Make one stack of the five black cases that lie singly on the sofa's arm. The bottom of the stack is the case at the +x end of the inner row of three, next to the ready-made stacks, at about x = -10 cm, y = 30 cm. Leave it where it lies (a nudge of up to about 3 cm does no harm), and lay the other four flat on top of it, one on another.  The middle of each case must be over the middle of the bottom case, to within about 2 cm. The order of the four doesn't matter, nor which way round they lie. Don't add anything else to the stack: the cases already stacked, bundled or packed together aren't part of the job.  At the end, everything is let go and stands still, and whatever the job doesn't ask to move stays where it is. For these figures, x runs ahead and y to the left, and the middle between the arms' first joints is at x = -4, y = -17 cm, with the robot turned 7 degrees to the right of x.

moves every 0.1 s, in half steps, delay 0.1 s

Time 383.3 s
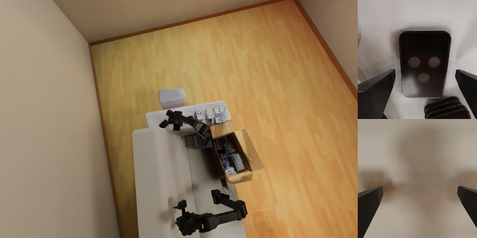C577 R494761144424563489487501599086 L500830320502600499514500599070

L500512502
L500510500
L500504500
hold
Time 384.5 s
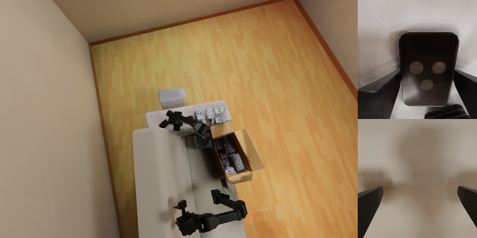C577 R494761144424563489487501599086 L500832320502600500513500599056

L505452505502496502490
L515438505500492500490
L552452517500478500490
L581474526500464500490
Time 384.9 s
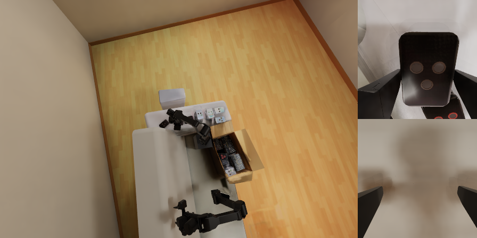C577 R494761144424563489487501599086 L507821322503600499503501600056

L602498532500454500490
L606504533500452500490
L581512524500464500490
L552514517500478500490
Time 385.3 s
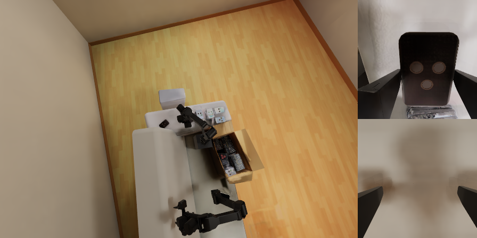C577 R494761144424563489487501599086 L524822327503600499476502597056

L519516505500492502490
L506516501
L498512500
L500510500
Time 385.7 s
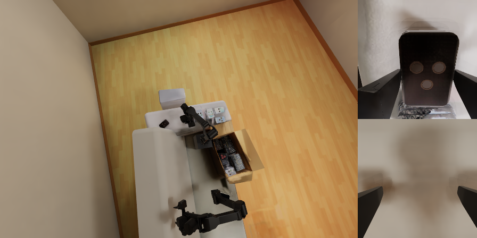C577 R494761144424563489487501599086 L526825327502600499473502596056

L500506500
hold
hold
hold
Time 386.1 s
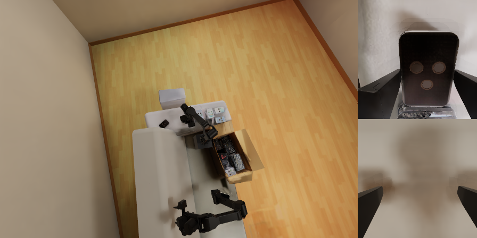C577 R494761144424563489487501599086 L526826327502600499473502596056

L500500500500498500517
L500498500500500500517
L494486499500498500516
L490474500
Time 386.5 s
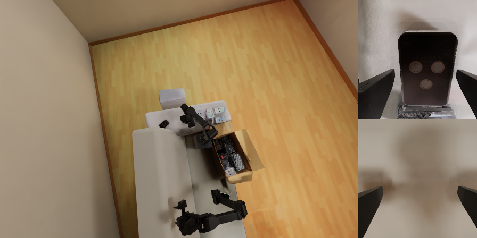C577 R494761144424563489487501599086 L525824328501600499472501596072

L454470494496490510500
L424474491491484517500
L387486487488474522500
L371496484485470526500
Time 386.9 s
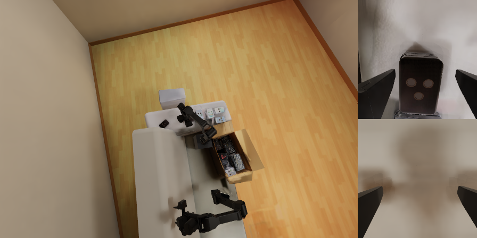C577 R494761144424563489487501599086 L508820325491599492460504592071

L361500482485468528500
L361500484485470528500
L367498483485470526500
L371498484485472526500
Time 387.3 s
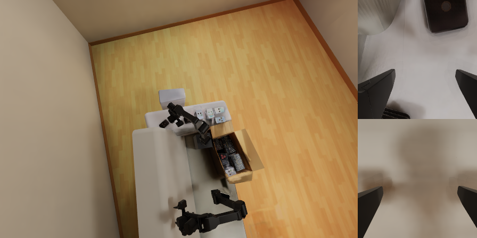C577 R494761144424563489487501599086 L480821322475594478442504581071

L407500488489478518500
L439500491494486513500
L474500496497494506500
L492498499
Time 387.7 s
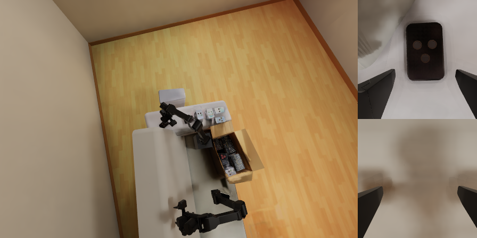C577 R494761144424563489487501599086 L469821320470591472435502576071

hold
hold
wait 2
L496512499500496500500
L494522499
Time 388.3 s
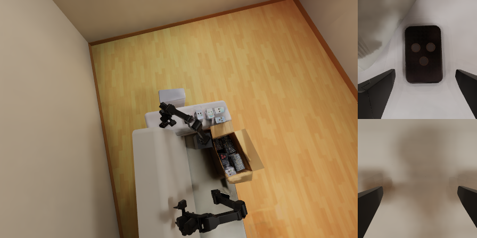C577 R494761144424564489487501599086 L469822320471591471434502575071

L496538501500494500500
L496548501
L498538500
L500526498
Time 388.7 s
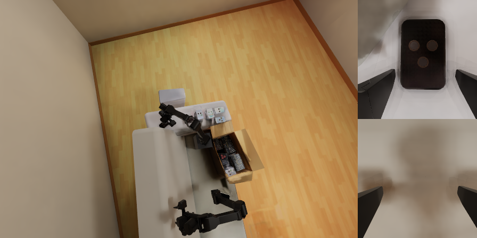C577 R494761144424564489487501599086 L469829320471591471432502573071

L500512500
L500508500
L500504500
hold
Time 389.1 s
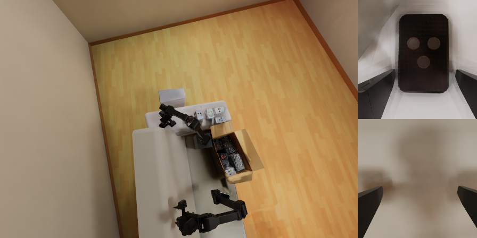C577 R494761144424564489487501599086 L468831320471591471432502573071

hold
hold
hold
L502500500500498500460
L500500502500498500460
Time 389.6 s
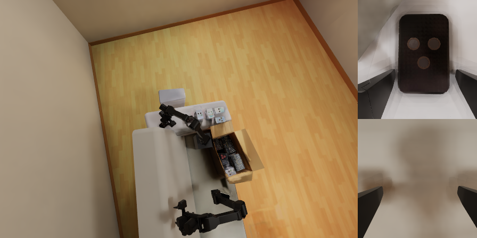C577 R494761144424564489487501599086 L468831320471591470432502573057

L500500502500500500460
L500500500500500500460
L502486500500500500460
L502472500500500500460
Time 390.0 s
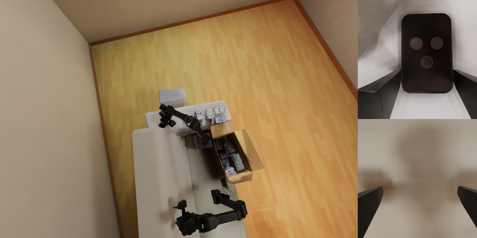C577 R494761144424564489487501599086 L468830320471591470432502573056

L528446505500506500490
L554430507500512500490
L591448514500520500490
L617472516500526500490
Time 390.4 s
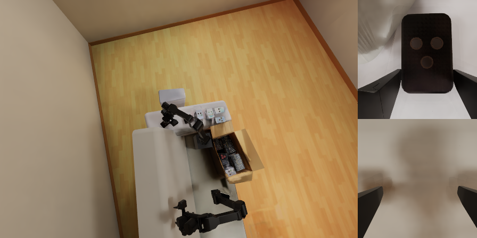C577 R494761144424564489487501599086 L482819322469591473440503580056

L631490519500528500490
L629496518502528500490
L629500518502528500490
L627500516500528500490
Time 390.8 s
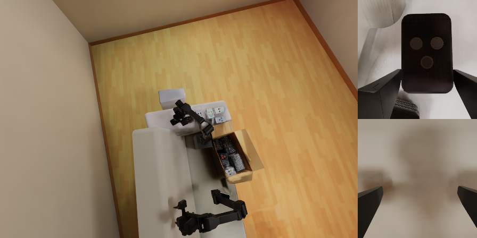C577 R494761144424564489487501599086 L505818325464591480455502589056

L625502518500526500490
L623504517500526500490
L589508511500520502490
L560512506500512502490
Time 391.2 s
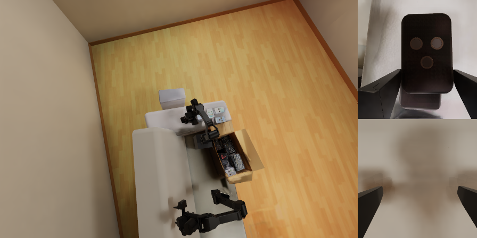C577 R494761144424564489487501599086 L529819328461591486472502596056

L526516504
L510518502
L500514500
L500508500
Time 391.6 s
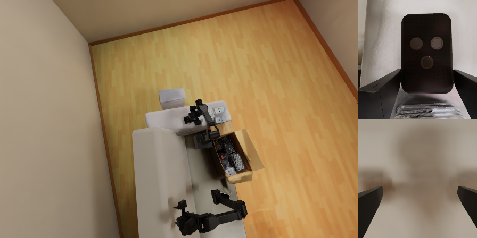C577 R494761144424564489487501599086 L531822329460591487472502596056

L500504500
hold
hold
hold
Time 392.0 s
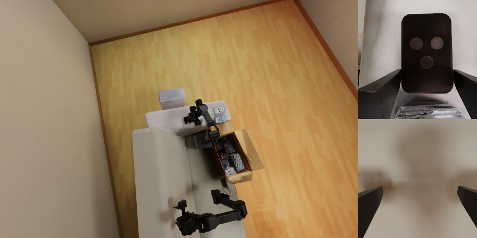C577 R494761144424564489487501599086 L531822329460591487473502596056

L500500500500500500521
L500500500500500500521
L500484500500500500520
L500466500
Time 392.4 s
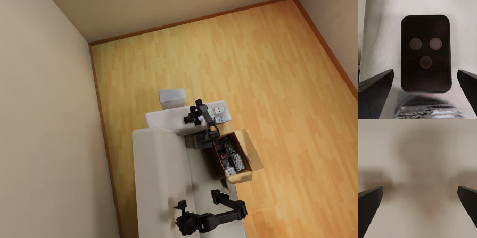C577 R494761144424564489487501599086 L531822329460591487473501596078

L490432498
L479408494
L475420494
L477446492
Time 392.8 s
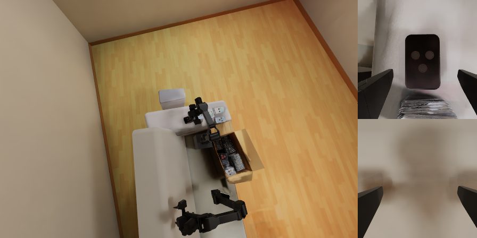C577 R494761144424564489487501599086 L528807328460591487472502596075

L487476496
L496490499
hold
hold
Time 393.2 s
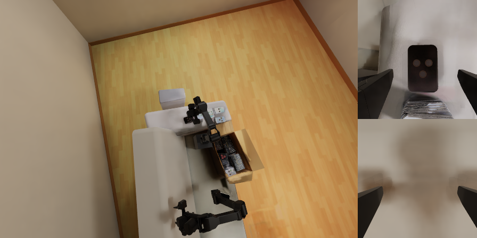C577 R494761144424564489487501599086 L526804328460591487473502596075

hold
hold
hold
hold
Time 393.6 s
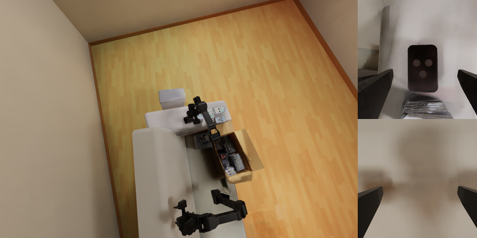C577 R494761144424564489487501599086 L526804328460591487473502596075

hold
hold
hold
hold
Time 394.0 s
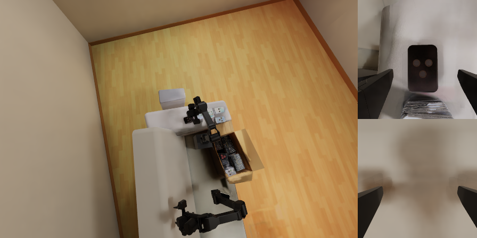C577 R494761144424564489487501599086 L526804328460591487473502596075

hold
hold
hold
hold
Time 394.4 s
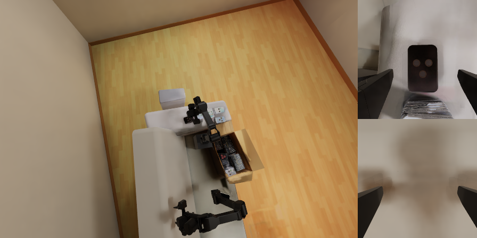C577 R494761144424564489487501599086 L526804328460591487473502596075

done
